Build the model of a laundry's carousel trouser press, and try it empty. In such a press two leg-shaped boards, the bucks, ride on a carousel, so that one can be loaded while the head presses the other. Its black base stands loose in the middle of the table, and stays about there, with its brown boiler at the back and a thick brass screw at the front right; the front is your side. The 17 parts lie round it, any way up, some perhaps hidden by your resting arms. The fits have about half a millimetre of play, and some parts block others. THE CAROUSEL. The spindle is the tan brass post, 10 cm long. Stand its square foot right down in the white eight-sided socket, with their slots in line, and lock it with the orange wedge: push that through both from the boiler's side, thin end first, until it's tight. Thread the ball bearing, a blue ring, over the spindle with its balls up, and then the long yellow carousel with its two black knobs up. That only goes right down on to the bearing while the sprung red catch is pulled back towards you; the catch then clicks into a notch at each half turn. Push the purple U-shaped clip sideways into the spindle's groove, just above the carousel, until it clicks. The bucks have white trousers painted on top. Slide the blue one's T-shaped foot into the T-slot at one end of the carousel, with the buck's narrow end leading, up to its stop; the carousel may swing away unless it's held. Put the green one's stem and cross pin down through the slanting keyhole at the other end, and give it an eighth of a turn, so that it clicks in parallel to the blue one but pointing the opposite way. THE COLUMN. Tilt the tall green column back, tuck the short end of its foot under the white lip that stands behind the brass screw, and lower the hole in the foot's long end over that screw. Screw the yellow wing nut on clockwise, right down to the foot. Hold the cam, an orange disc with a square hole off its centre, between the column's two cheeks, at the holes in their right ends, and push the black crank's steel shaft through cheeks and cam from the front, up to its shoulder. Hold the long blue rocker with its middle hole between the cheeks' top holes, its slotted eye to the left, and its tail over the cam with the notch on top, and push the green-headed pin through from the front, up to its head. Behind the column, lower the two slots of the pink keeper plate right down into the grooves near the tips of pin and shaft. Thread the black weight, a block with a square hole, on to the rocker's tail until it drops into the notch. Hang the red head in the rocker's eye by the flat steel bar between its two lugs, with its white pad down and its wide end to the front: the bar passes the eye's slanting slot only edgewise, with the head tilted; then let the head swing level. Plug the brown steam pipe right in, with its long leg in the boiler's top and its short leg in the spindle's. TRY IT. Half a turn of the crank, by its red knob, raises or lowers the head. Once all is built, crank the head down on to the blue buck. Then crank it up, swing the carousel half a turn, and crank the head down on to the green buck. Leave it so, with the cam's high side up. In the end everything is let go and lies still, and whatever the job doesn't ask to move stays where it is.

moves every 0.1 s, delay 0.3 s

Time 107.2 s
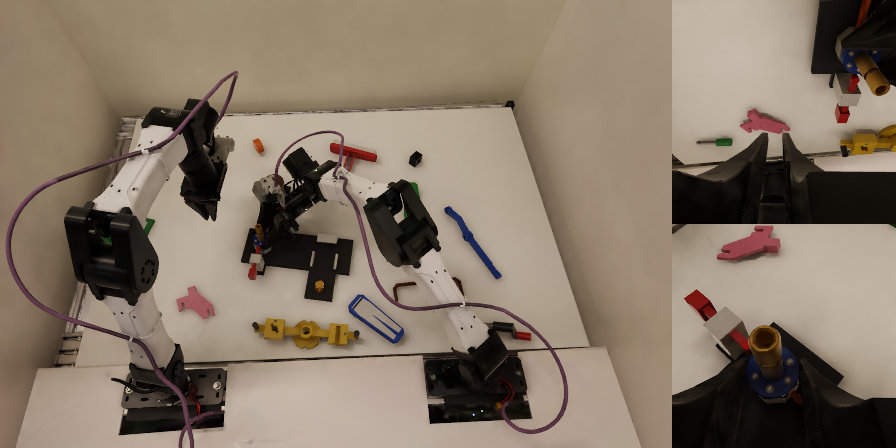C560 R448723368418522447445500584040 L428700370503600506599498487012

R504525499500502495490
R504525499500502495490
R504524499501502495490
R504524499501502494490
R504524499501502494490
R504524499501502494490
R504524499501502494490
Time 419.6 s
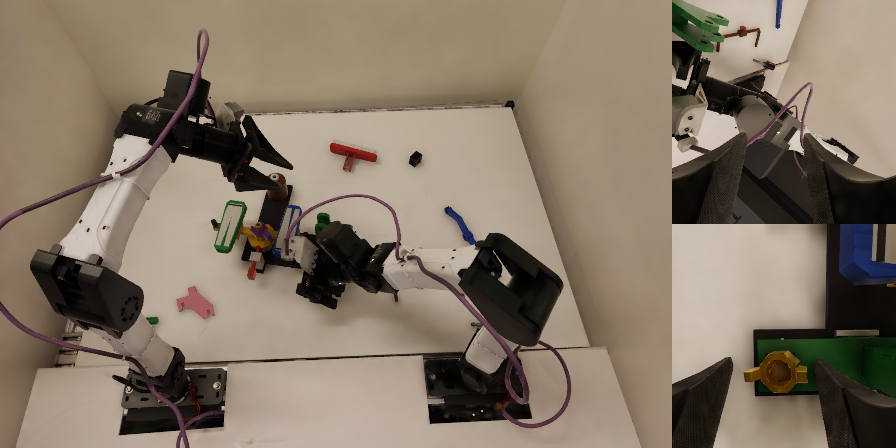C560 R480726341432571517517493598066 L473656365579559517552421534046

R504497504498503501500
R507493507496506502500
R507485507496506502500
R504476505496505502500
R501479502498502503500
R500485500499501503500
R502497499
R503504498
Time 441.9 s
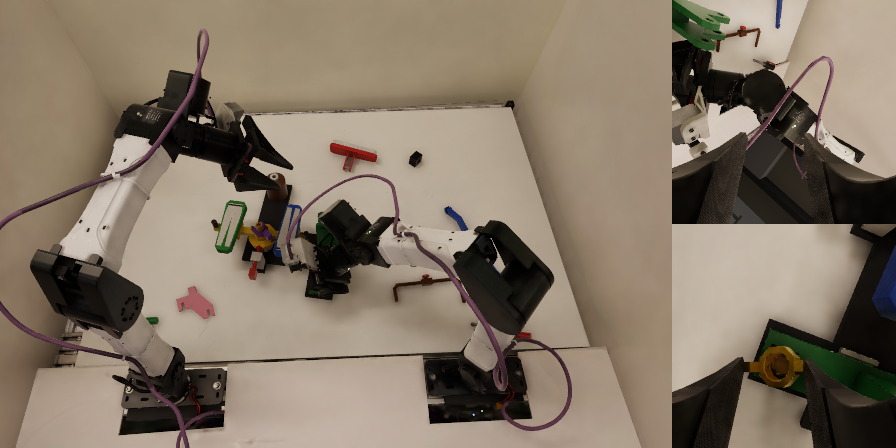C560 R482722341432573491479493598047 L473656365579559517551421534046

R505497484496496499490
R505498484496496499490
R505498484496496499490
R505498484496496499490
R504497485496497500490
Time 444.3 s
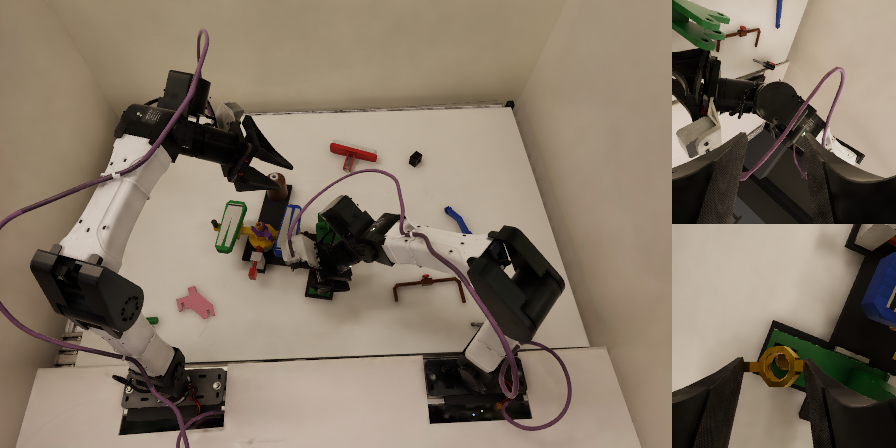C560 R482718339432573490480495598047 L473656365579559517551421534046

R504477521498554490490
R500473522502554496490
R500472521504555499490
R500473521505555504490
R498472523507555508490
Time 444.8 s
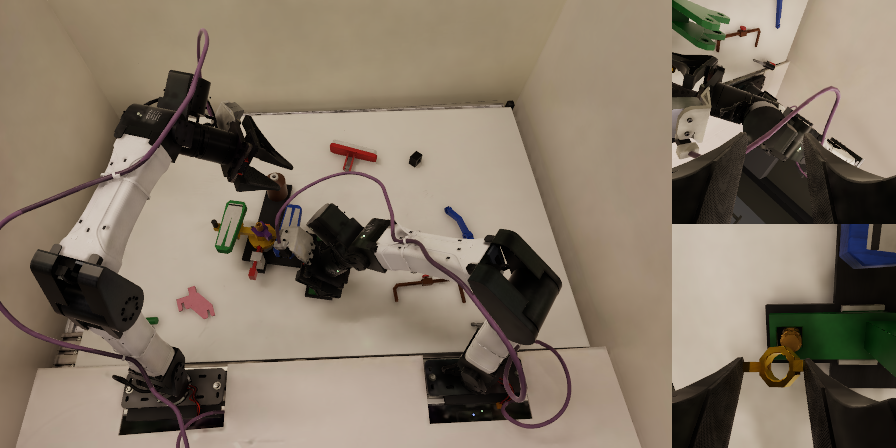C560 R484719341447584513527502596047 L473656365579559517551421534046

R498472524509554512490
R496472525512554516490
R496473525514553520490
R497476524515552523490
R501480523515551526490
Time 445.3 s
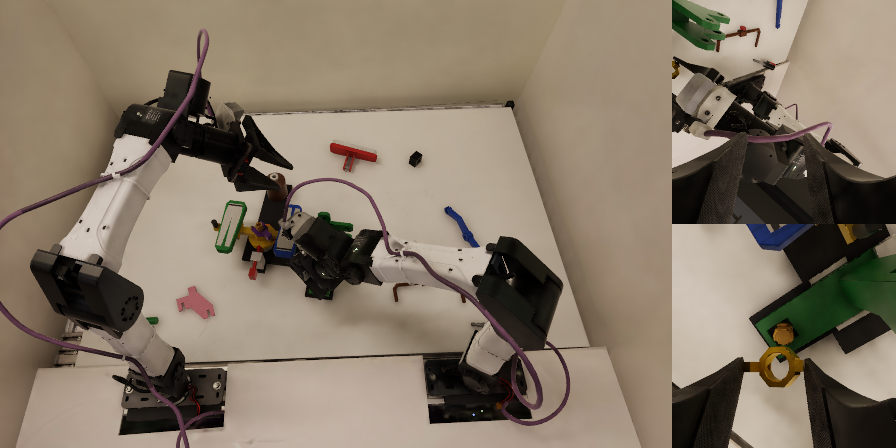C560 R484716343461582541573501568047 L473656365579559517551421534046

R503482522516550529490
R503484520516546530490
R503484518517543531490
R503487516517537530490
R503490515516533528490
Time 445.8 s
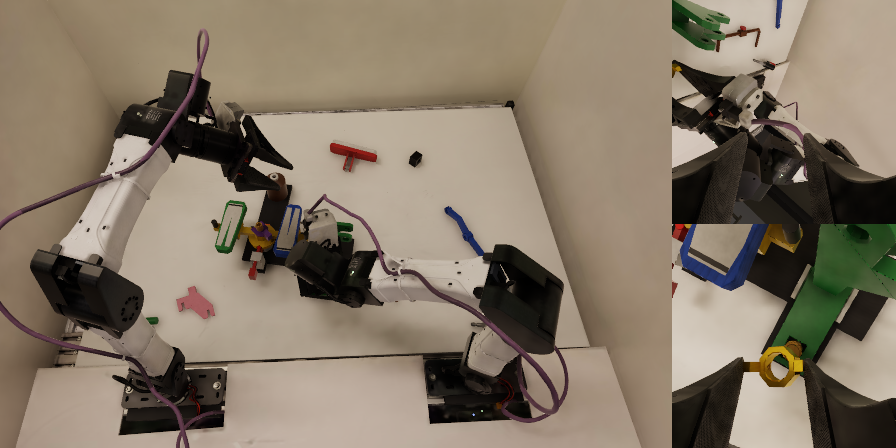C560 R483715345471568567596516525047 L473656365579559517551421534046

R506497513514526522490
R507503511512522517490
R510510509510516509490
R512513507508513503490
R510506508507510502490
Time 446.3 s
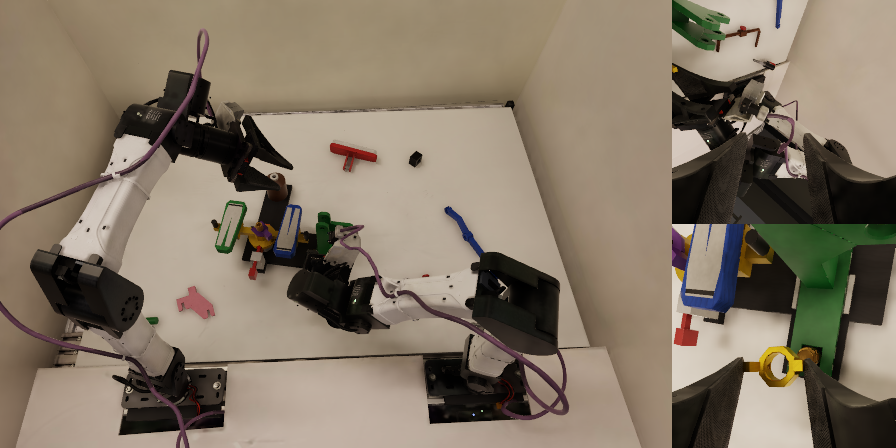C560 R483716345477553581592540500047 L473656365579559517551421534046

R508499509507509501490
R508495510506508501490
R508495509506507500490
R508495509506507499490
R508495509506507499490
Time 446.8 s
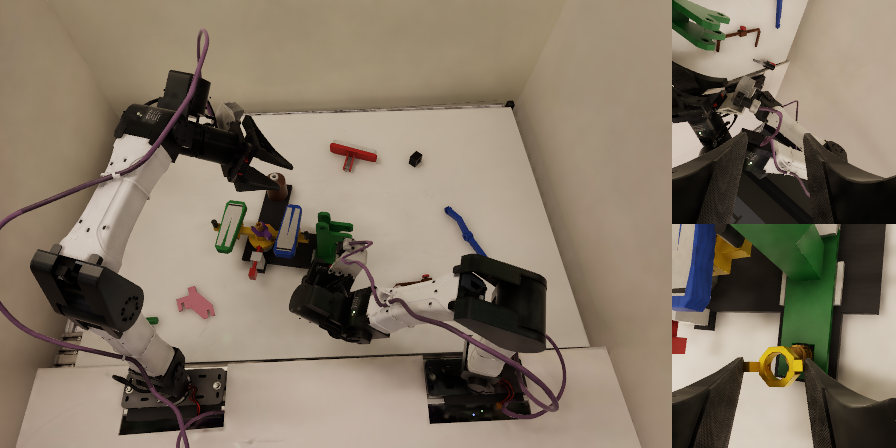C560 R484721344480551584590543496047 L473656365579559517551421534046

R508496508505506499490
R506497506504504499490
R504497504503503499490
R503498503
hold
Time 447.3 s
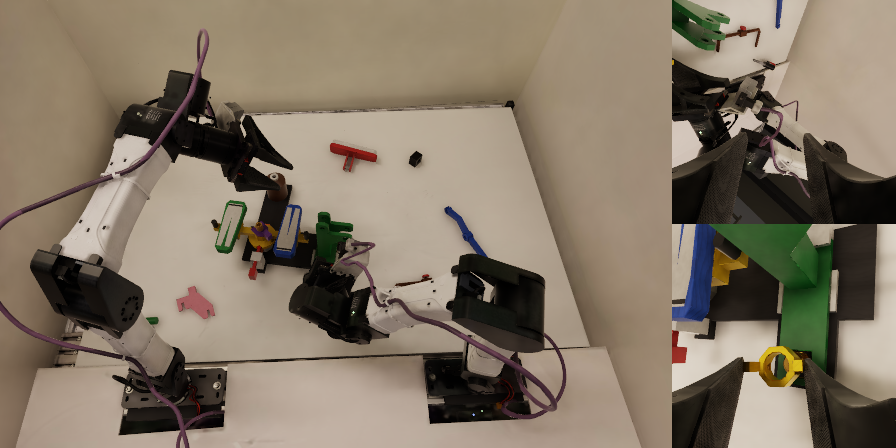C560 R485720346483548586590543493047 L473656365579559517551421534046

hold
hold
hold
R499502499500500499490
R499503498501501498490
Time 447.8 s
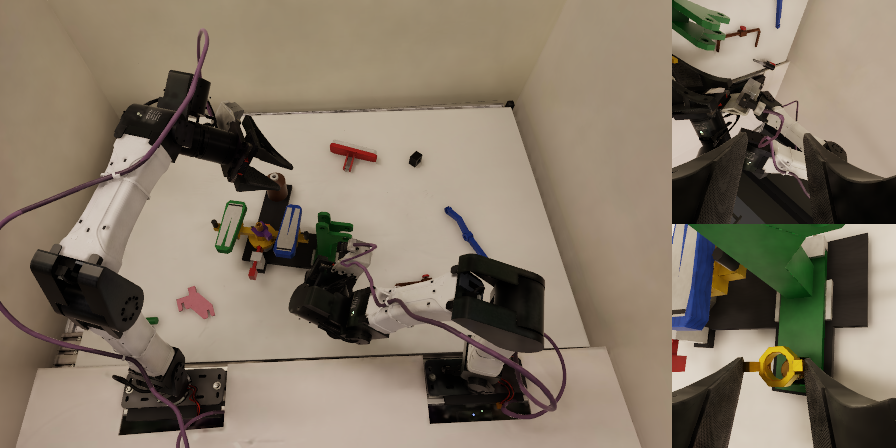C560 R486719346485546587590543493047 L473656365579559517551421534046

R499503498
R498502498
R498499499
R498498500
R497499500
R497499500
R497499500
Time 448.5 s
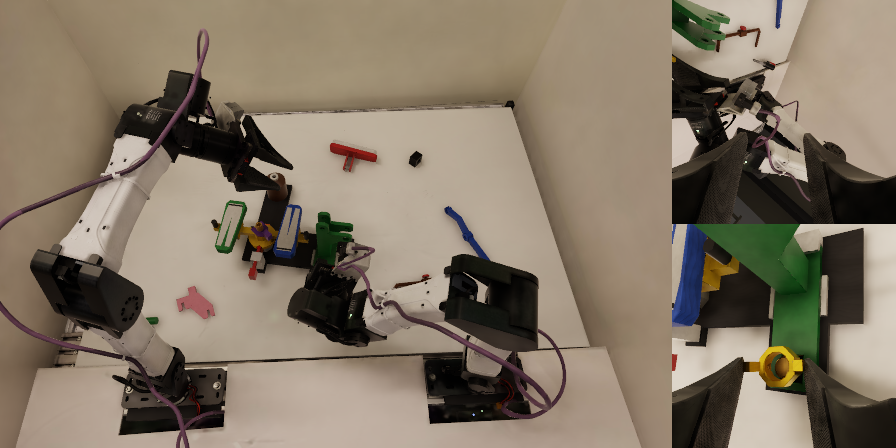C560 R487721346487546588591541492047 L473656365579559517551421534046

R497498500
R497497500
R497497500
R497497500
R497497501
R497497501
R497497501
R498498501
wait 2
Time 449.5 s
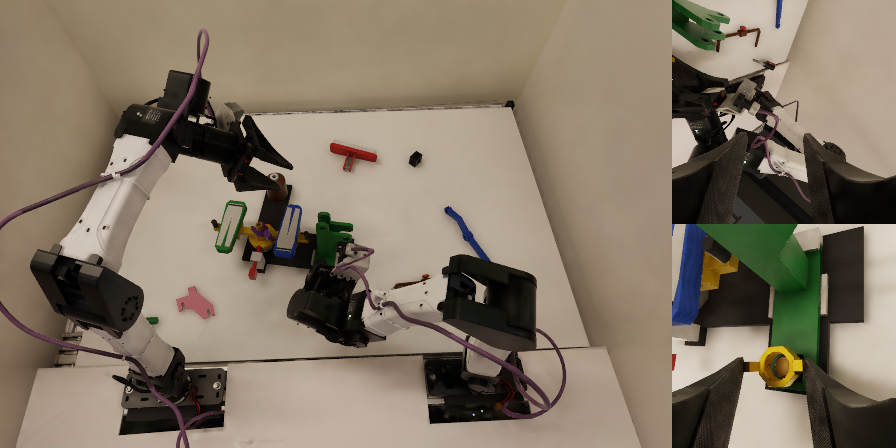C560 R486721346487546588591541492047 L473656365579559517551421534046

hold
R501501501
R501502502
R501503502
R501504502
R501505501
R501505501
R502504500
R503503500
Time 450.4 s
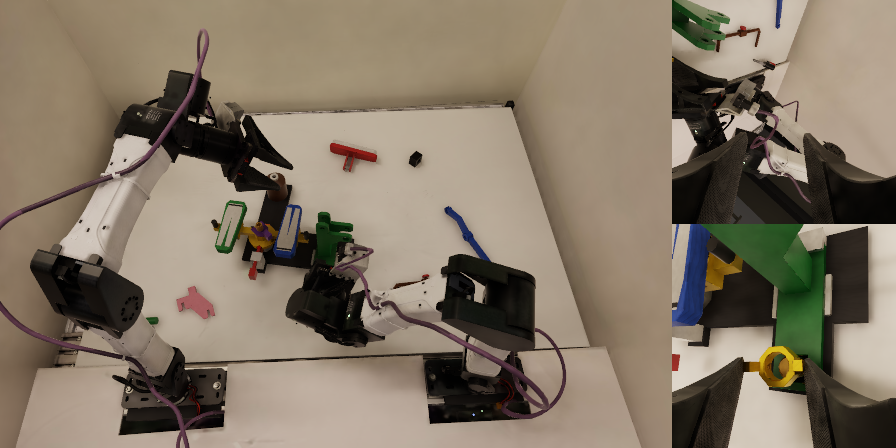C560 R486721346487546588591542492047 L473656365579559517551421534046

R503503500
R503503501
R503503501
R503503500
R503504499
R504504499
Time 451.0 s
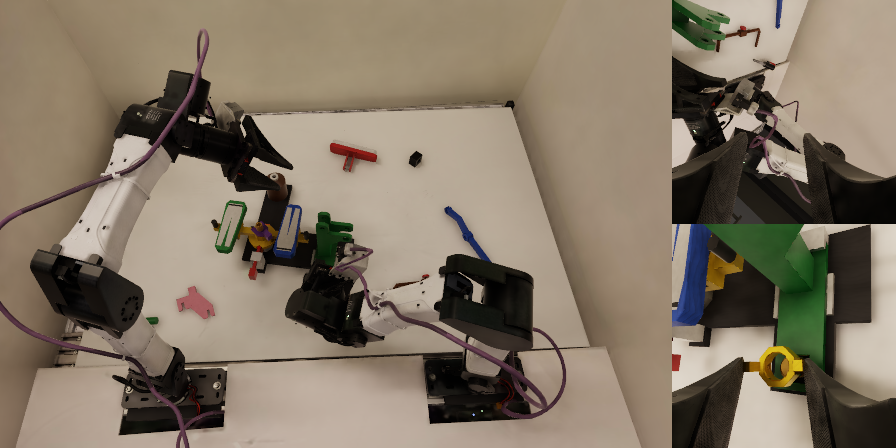C560 R485721346486545588590543492047 L473656365579559517551421534046

R504504499
R504504499
R504504499
R503504498
R501502499
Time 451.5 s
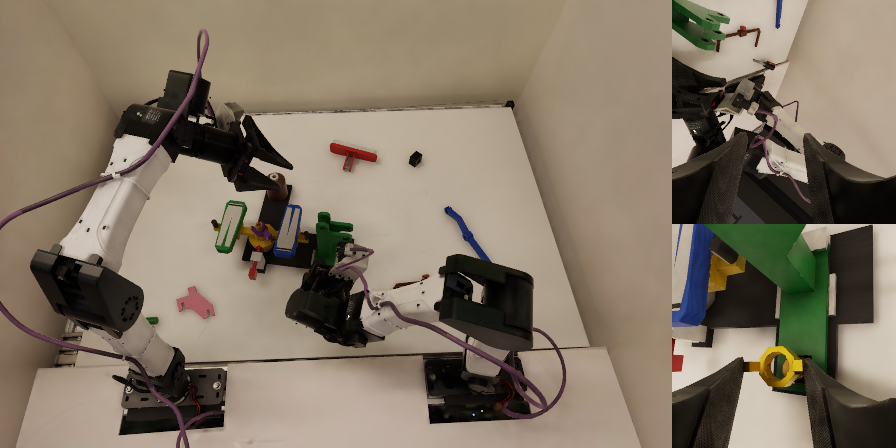C560 R485721346486545588590543492047 L473656365579559517551421534046

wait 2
R500501500
R500502500
R500503500
R500504500
R500506500
R500508499499500499490
R500508499
R500506499
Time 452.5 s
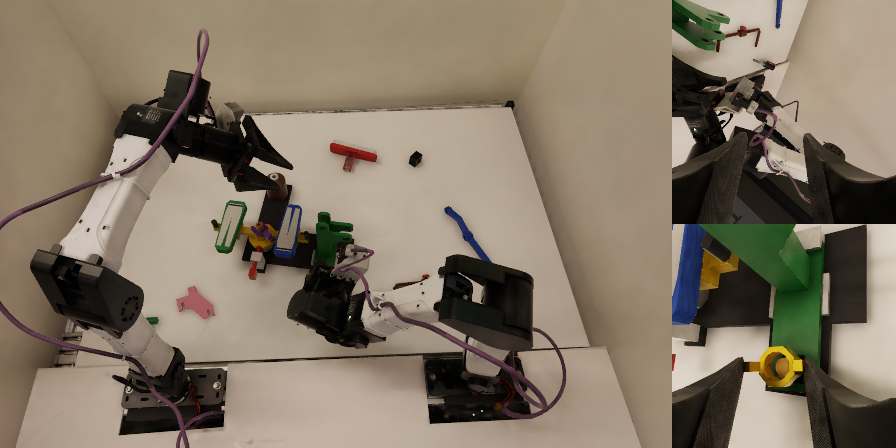C560 R486723346487545588591541493047 L473656365579559517551421534046

R500506499
R501505499
R501505499
R501505499
R501505499
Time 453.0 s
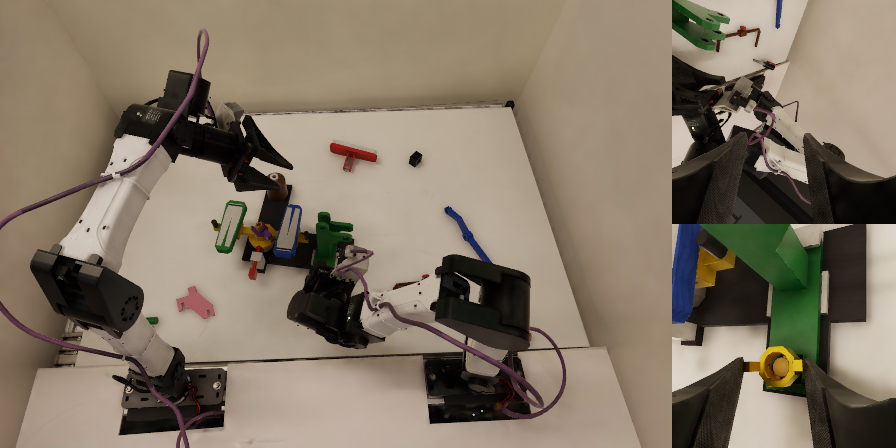C560 R486723346487545588591541493047 L473656365579559517551421534046

R501505499
R501503499
hold
hold
hold
R500500499500500500514
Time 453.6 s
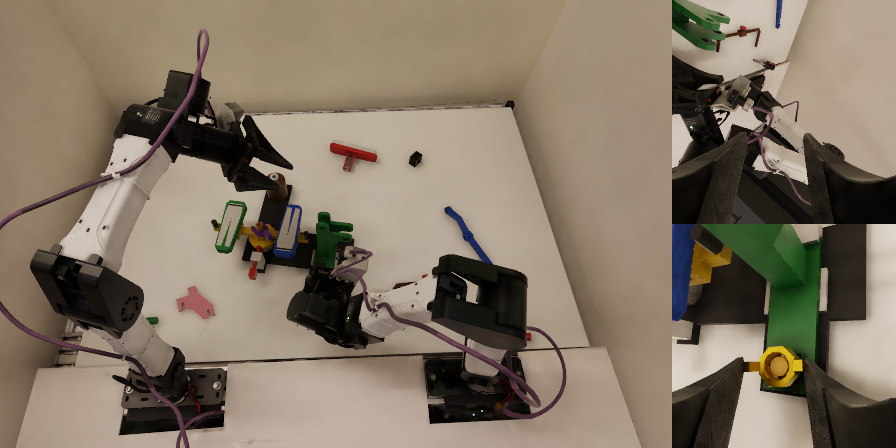C560 R486725346487546588591540493047 L473656365579559517551421534046

R499499499500500500514
R500497496500500500512
R502495492
R504487489
R504478487
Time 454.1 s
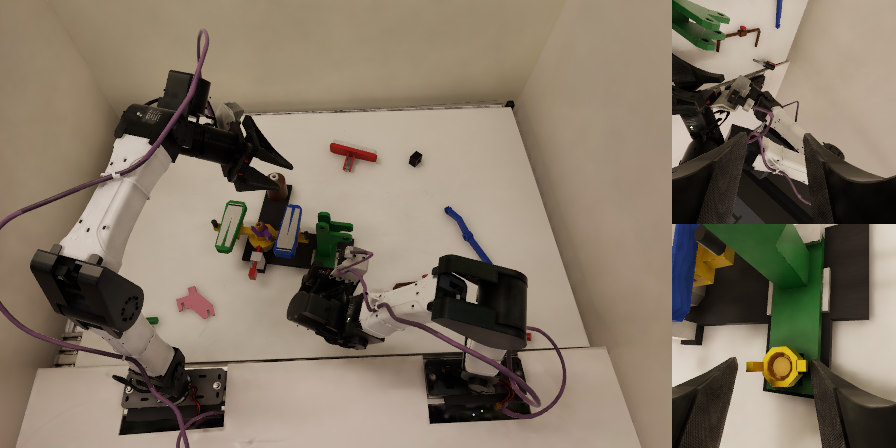C560 R485724346486545588590542493059 L473656365579559517551421534046

R502473489
R498466494
R495467498502501503500
R492468500503501505500
R490473501503501505500
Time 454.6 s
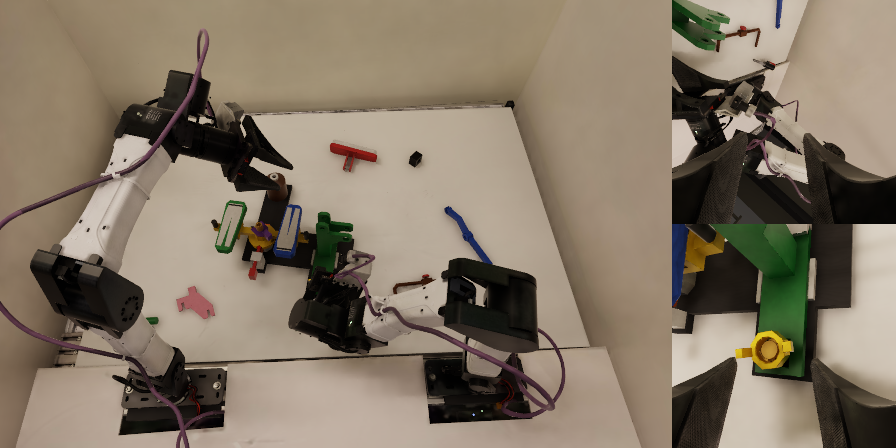C560 R489723342488548587593536492060 L473656365579559517551421534046

R490476502503501506500
R488476503503501507500
R487476503503501507500
R487476503504501507500
R487476503504501508500
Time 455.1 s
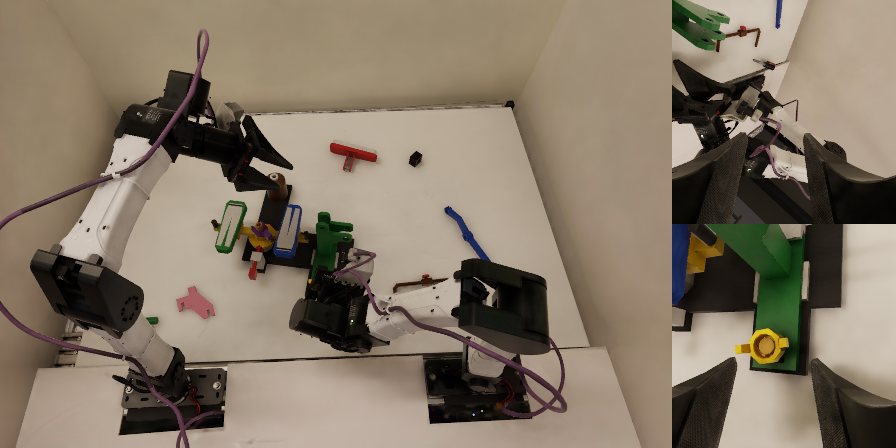C560 R490721341489549587594534492060 L473656365579559517551421534046

R488478503503501507500
R493484503503501505500
R497492502
hold
hold
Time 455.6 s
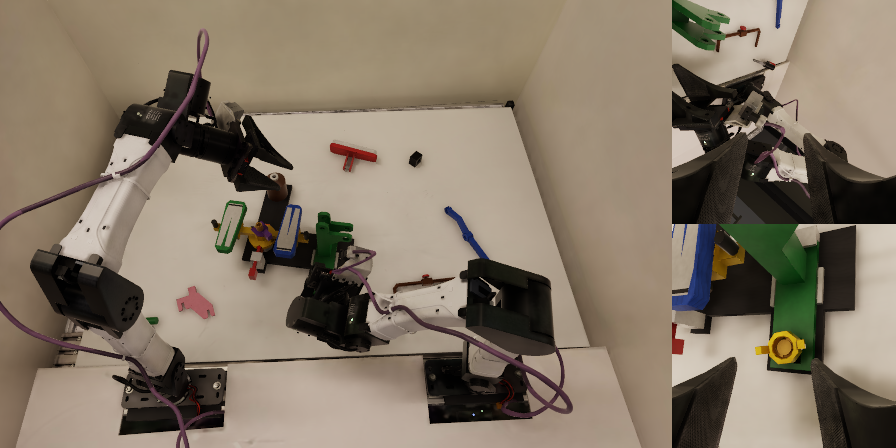C560 R487715341487546588591540492060 L473656365579559517551421534046

R501502500
R501502500
R500502499
R500502499
R500502499
R501502500
R501502500
R501502500
R501502500
R501502500
R501502500
R501503500
R501503500
R501503500
R502503500
R502503500
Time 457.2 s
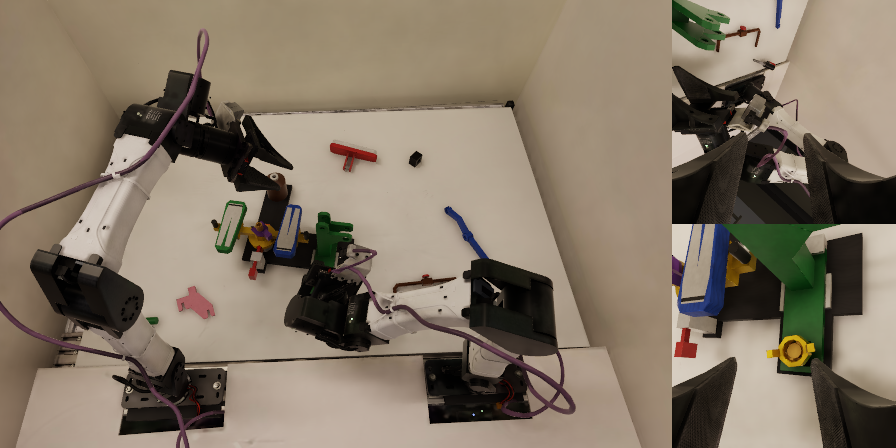C560 R487714342487545588591541493060 L473656365579559517551421534046

R497500499499491495486
R492497499499483492486
R486494494500467487490
R480488490500454485500
R482486490501448485500
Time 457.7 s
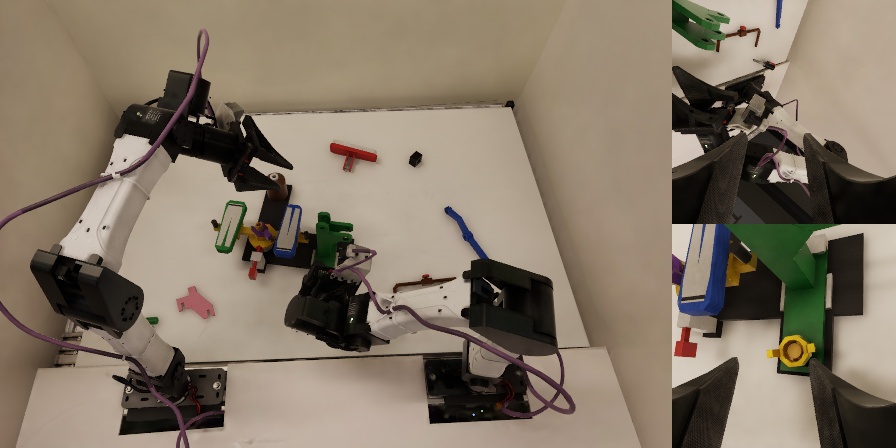C560 R486715341484546588592538497047 L473656365579559517551421534046

R484486490502447485500
R488491490504447485500
R491494488504447485500
R493497488504447486500
R493497488504447487500
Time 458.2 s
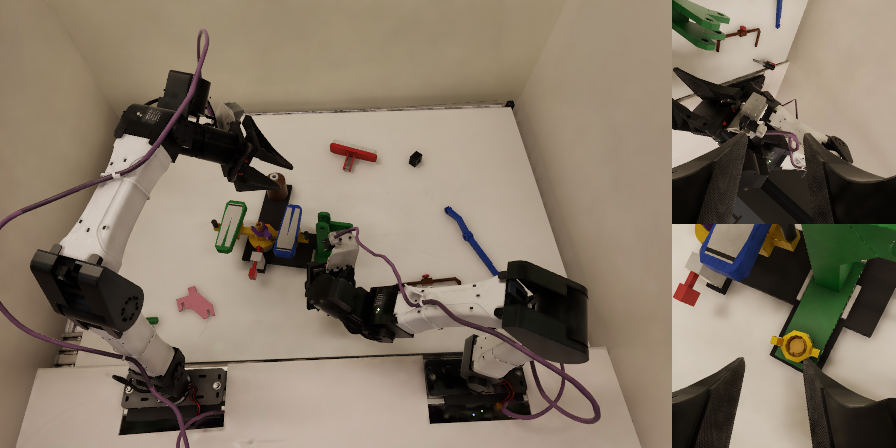C560 R485713340455552572589521541046 L473656365579559517551421534046

R496500488504448487500
R497501487503448487500
R494498492503451490500
R490494497503453492500
R487494501503458494500
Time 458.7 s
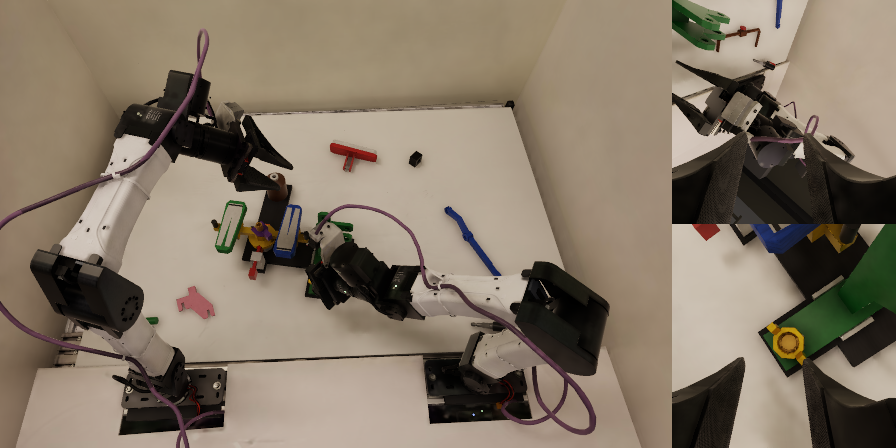C560 R487716340436563543559505580046 L473656365579559517551421534046

R487496503503462496500
R486497503503469498500
R486499504502474500500
R488501502500481501500
R490501502499486501500
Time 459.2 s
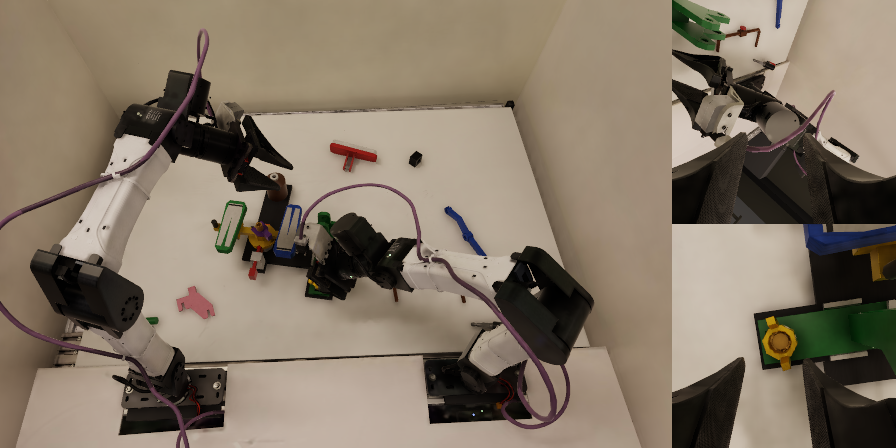C560 R486718343432571518523498597046 L473656365579559517551421534046

R491496501499490503500
R490491501499492504500
R489487501500493506500
R488487502500494506500
R489487502499495506500
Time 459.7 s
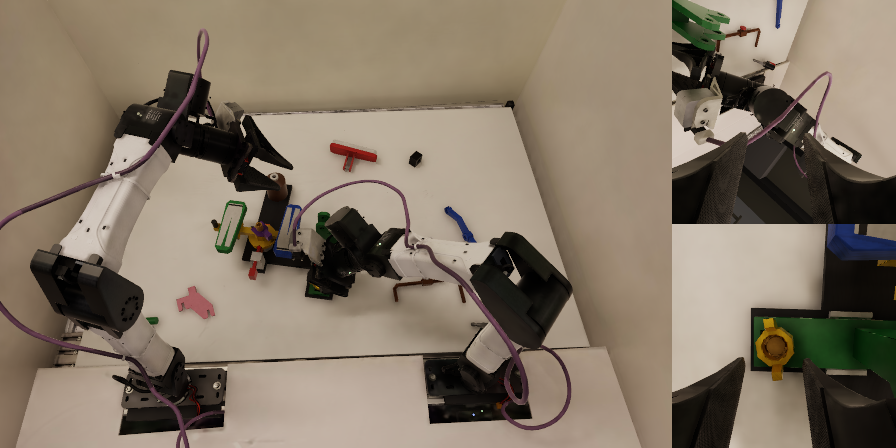C560 R486723343434574509511497599046 L473656365579559517551421534046

R489487502499495506500
R490489501499496505500
R493493499499497503500
R497498497
R499501498
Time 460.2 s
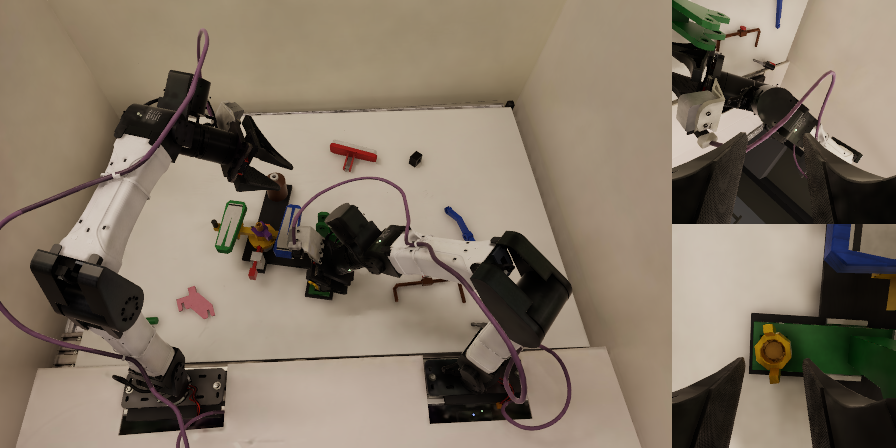C560 R484720344431572507508497600046 L473656365579559517551421534046

hold
hold
hold
hold
hold
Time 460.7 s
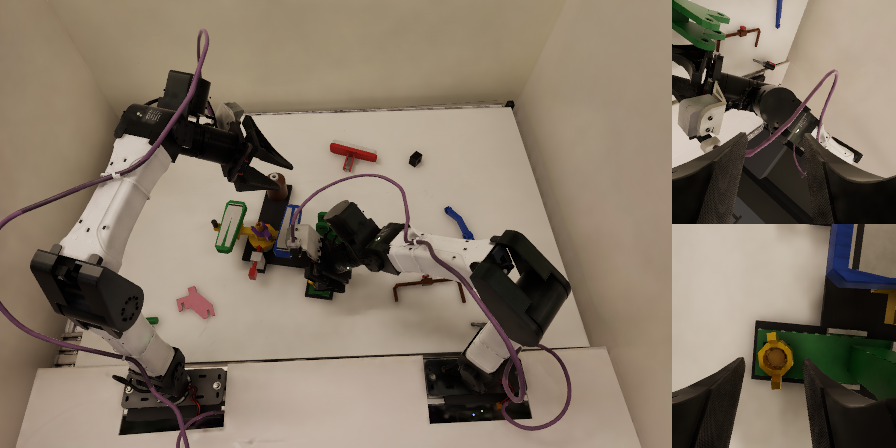C560 R483720343430571505506499600046 L473656365579559517551421534046

R500502500500495500500
R500505500500490500500
R500507500500490500500
R501509499500493500500
R501508498500496500500
R501508498
R501508498
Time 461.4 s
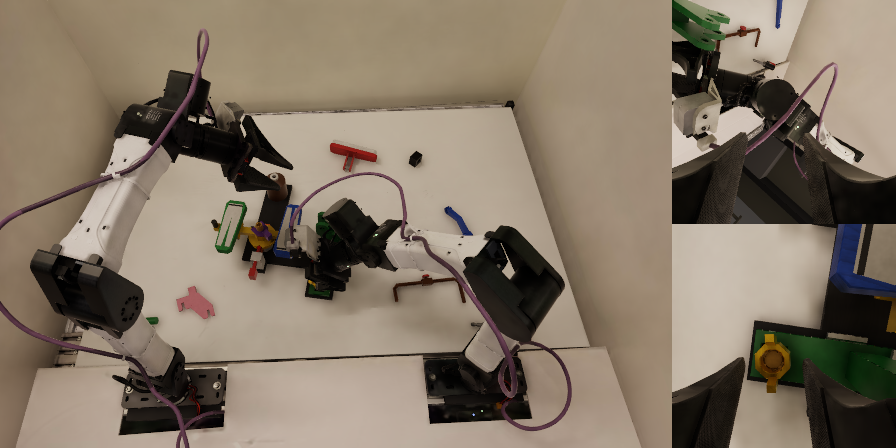C560 R483722343430571500499499600046 L473656365579559517551421534046

R501509499
R501509499
R501510498
R502510498
R503510497
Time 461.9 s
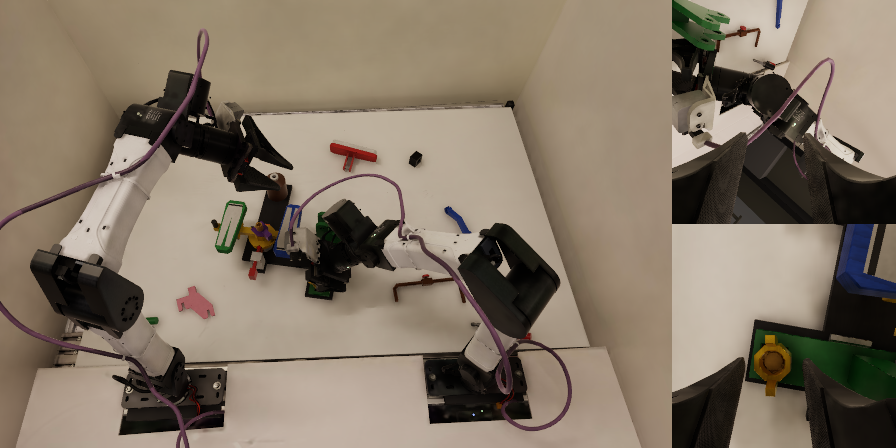C560 R482723344430572499497499600046 L473656365579559517551421534046

R504510496
R505511496
R505511495
R505511495
R506511494
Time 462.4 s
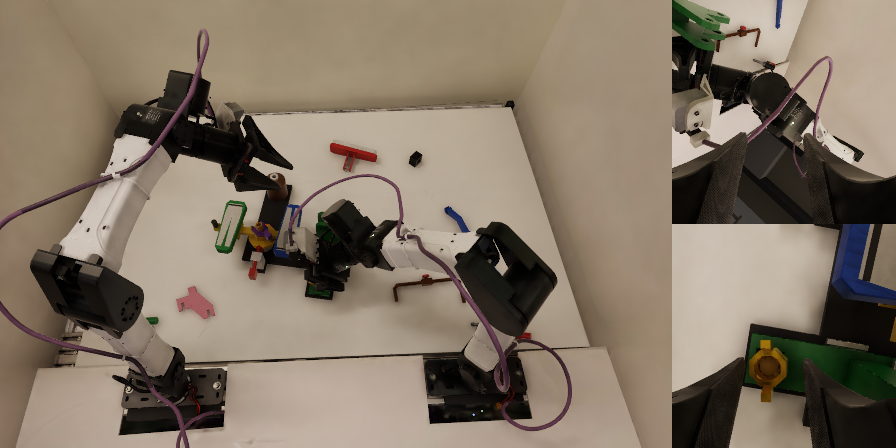C560 R481723344429571500497498600046 L473656365579559517551421534046

R506510494
R506510494
R506508495
R503504498
hold
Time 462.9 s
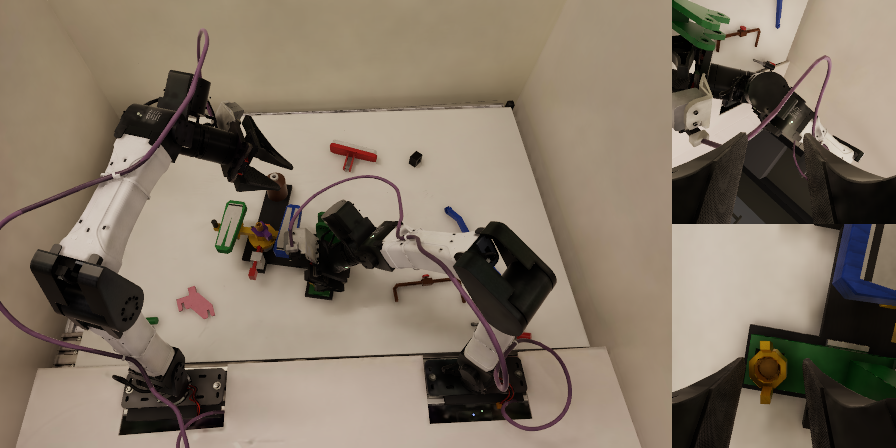C560 R482725343430571499497498600046 L473656365579559517551421534046

hold
hold
hold
hold
R501501499500500500494
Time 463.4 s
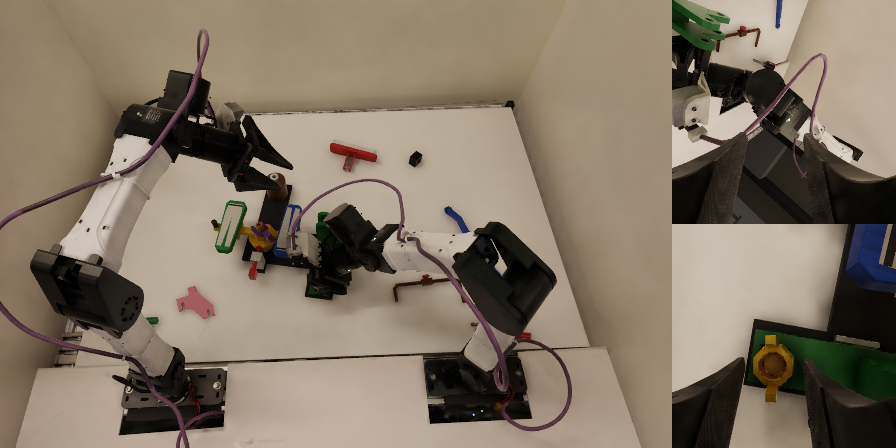C560 R483726343430571499497499600046 L473656365579559517551421534046

R500501499500500500494
R500500500500500500489
R499499500500500500489
R499499501500500500489
R499499501500500500489
R499499500500500500489
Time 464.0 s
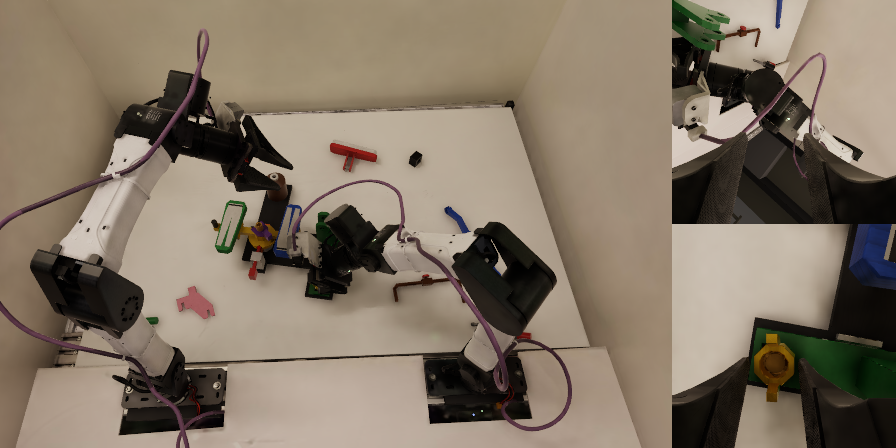C560 R483726343430571499497499600034 L473656365579559517551421534046

R499499500500500500494
R499499500500500500494
R499499500500500500494
R499499500500500500504
hold
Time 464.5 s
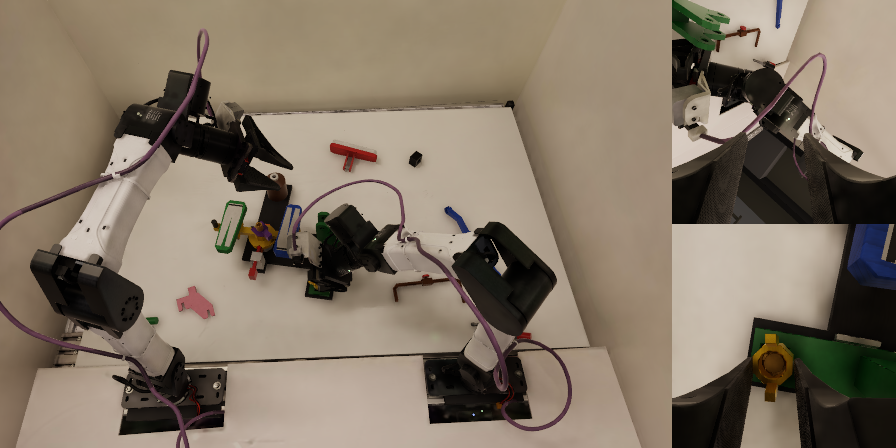C560 R483726343430571499497499600032 L473656365579559517551421534046

hold
R502503498499500499490
R505506497498501497490
R507509496498501497490
R508511495497501496490
R510513494497501495490
R510513494497501495490
R510513494497501495490
R509513494497504495490
R509513493497507495490
R509513493497513495490
R511514495497520495490
R511514495498525494490
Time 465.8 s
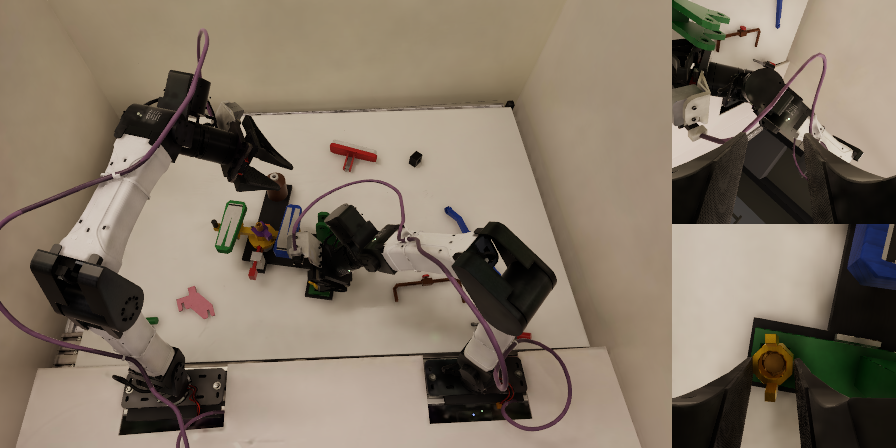C560 R483726343430571499498499600032 L473656365579559517551421534046

R512514495497529494490
R512515495497531494490
R513515495496532494490
R513515495496533494490
R513515495496533495490
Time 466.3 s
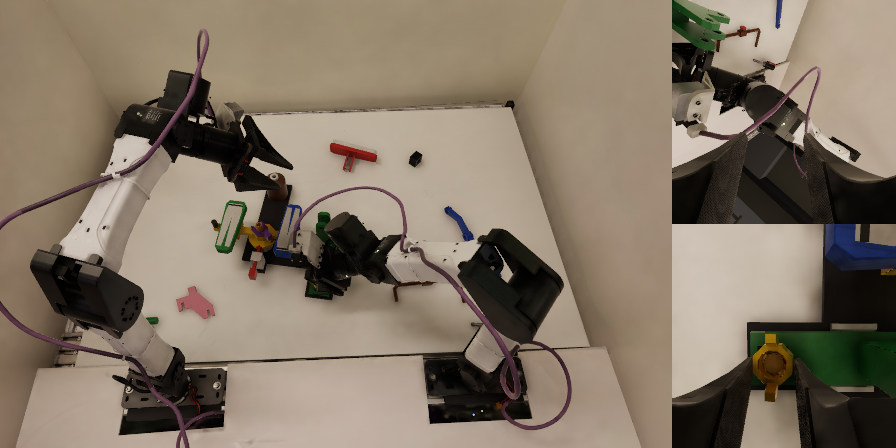C560 R483726344431571516521498598032 L473656365579559517551421534046

R513515496496533495490
R514515496496533496490
R514515495496533496490
R514515495497533496490
R513514496497532496490
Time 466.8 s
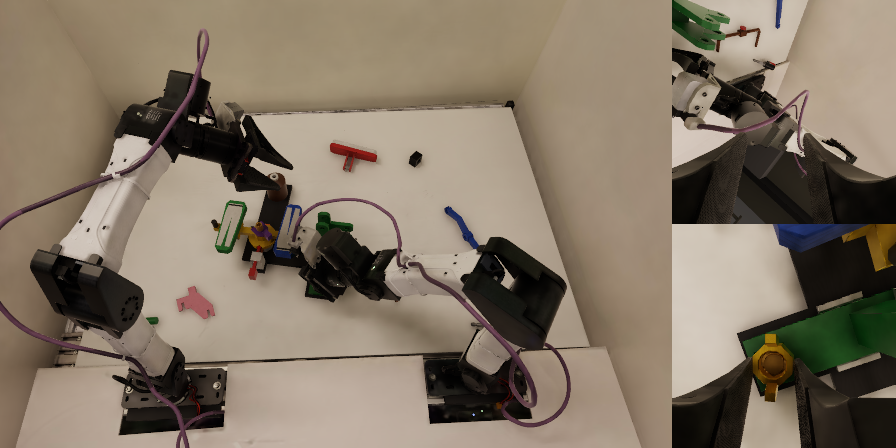C560 R483726344442572538552497585032 L473656365579559517551421534046

R513514496497530496490
R513514496496527496490
R513513495496525495490
R512513495496518495490
R512513494496512495490
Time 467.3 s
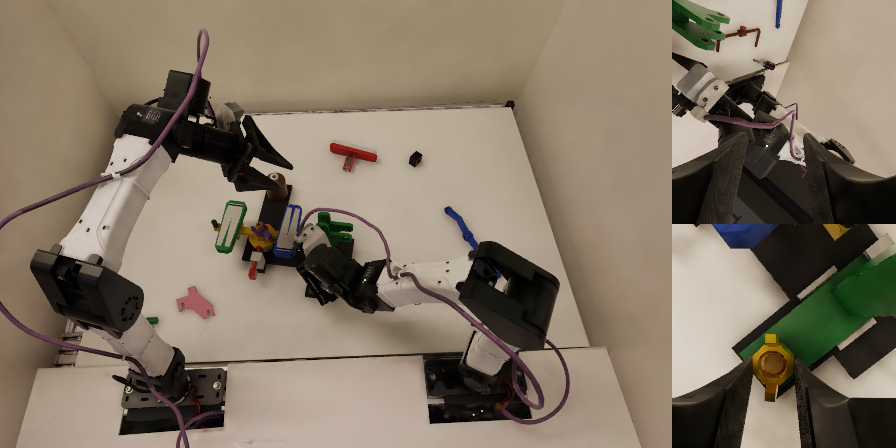C560 R484726345456571556577498563032 L473656365579559517551421534046

R511513494496508495490
R511513494497505495490
R511513494497504494490
R511513494497503494490
R511513494497502494490
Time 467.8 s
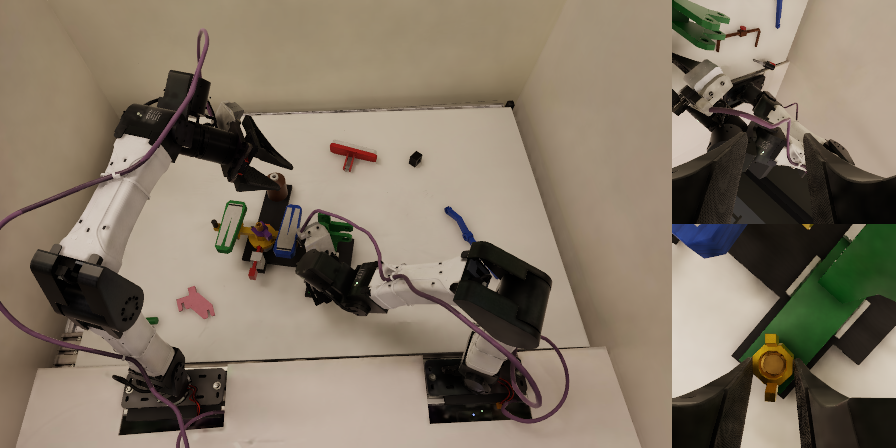C560 R484727345463571560585500553032 L473656365579559517551421534046

R511513494497502494490
R509512493497504495490
R508511493497507496490
R508511493497512496490
R507511493497517495490
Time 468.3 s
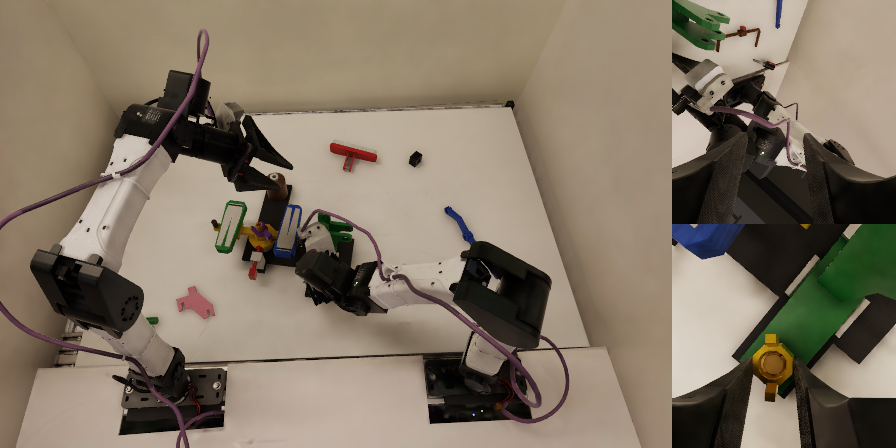C560 R485727345464571560585500552032 L473656365579559517551421534046

R507511494497520495490
R507511494497522496490
R507510495497523498490
R507510495497524499490
R506510495497524499490
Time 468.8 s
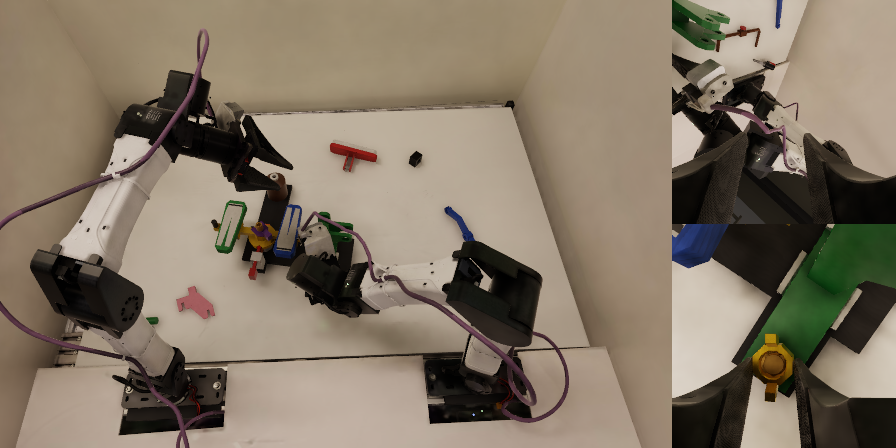C560 R485727345475572565593498537032 L473656365579559517551421534046

R506509495497525499490
R506509495498525500490
R505509495498525500490
R505509495498525501490
R504508495498524501490
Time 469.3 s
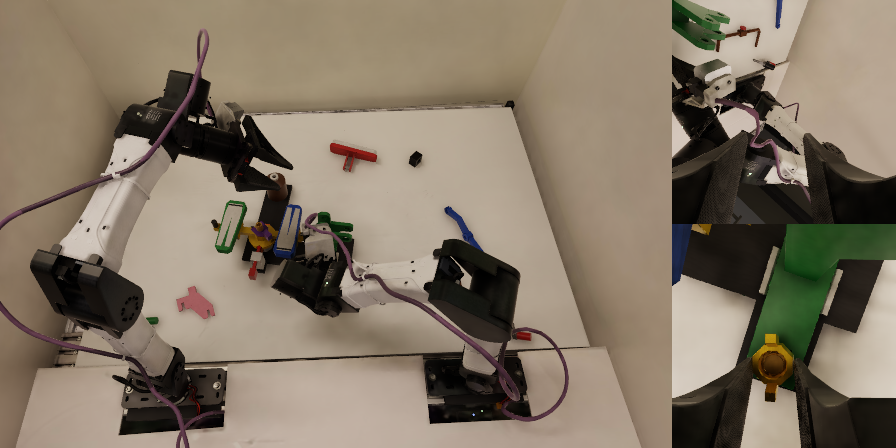C560 R486727346494572569599497512032 L473656365579559517551421534046

R504508495499525501490
R503508495499525501490
R503508495499525501490
R503508495499525502490
R503508496500525503490
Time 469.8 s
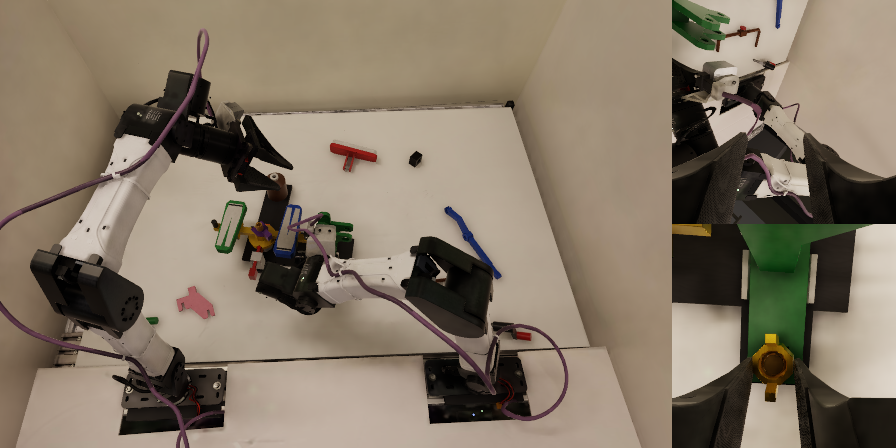C560 R486727345513572568599496486032 L473656365579559517551421534046

R503508497500525503490
R503508498500524502490
R502508498500523502490
R501507497500521502490
R501507497501518503490
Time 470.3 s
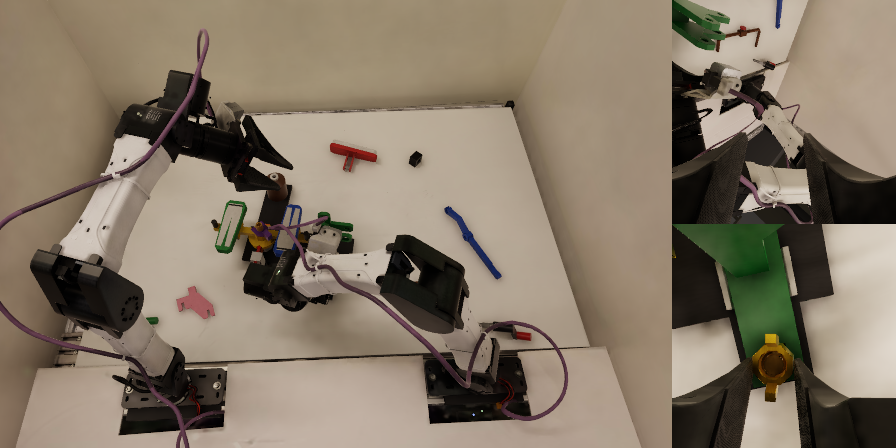C560 R487727345530572562592496461032 L473656365579559517551421534046

R500507497500513503490
R500507497500509503490
R499507498499506502490
R499507498499505501490
R498507498499504501490
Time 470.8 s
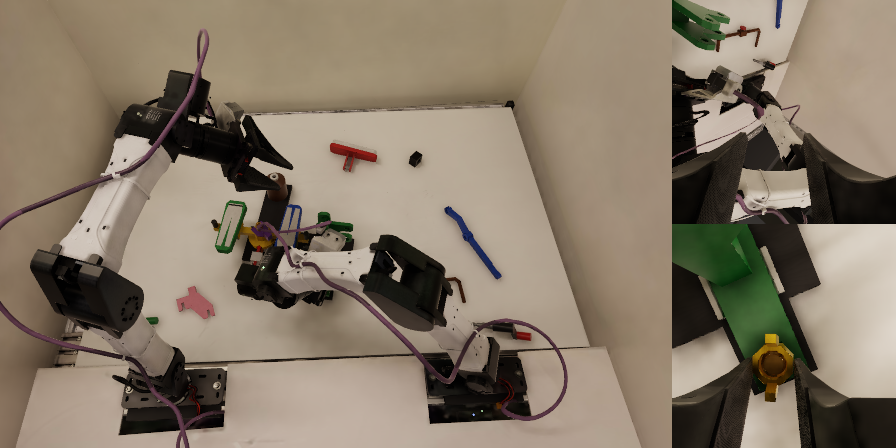C560 R487727345539571558584498446032 L473656365579559517551421534046

R498507498499503501490
R498507498499503501490
R498507498
R499503499499501501490
R500500500500500500490
